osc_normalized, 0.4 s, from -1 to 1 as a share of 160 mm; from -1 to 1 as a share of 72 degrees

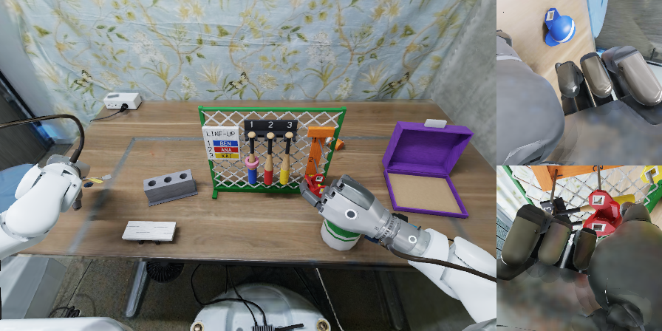R 390 -127 163, 92 17 -35, -13 -72 -68, 42, tips -56 -135 236, -56 -191 238, -22 -139 139, -2 -145 134, 13 -153 126. L 446 532 65, -19 57 -80, 89 44 10, 65, tips -60 134 219, -62 213 220, -21 151 135, -3 156 125, 14 163 110. Camera 24 20 630, 69 2 -73, 1 -100 -2

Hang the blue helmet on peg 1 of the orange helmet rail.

[0.000, 0.000, 0.000, 0.000, 0.000, 0.000, 1.00, 0.000, 0.000, 0.000, 0.000, 0.000, 0.000, 0.000, 0.000, 0.000, 0.000, 0.000, 0.000, 0.000, 0.000, 0.000, 0.128, 0.236, -0.037, -0.031, 0.066, 0.048, -0.40, 0.000, 0.000, 0.000, 0.000, 0.000, 0.000, 0.000, 0.000, 0.000, 0.000, 0.000, 0.000, 0.000, 0.000, 0.000]
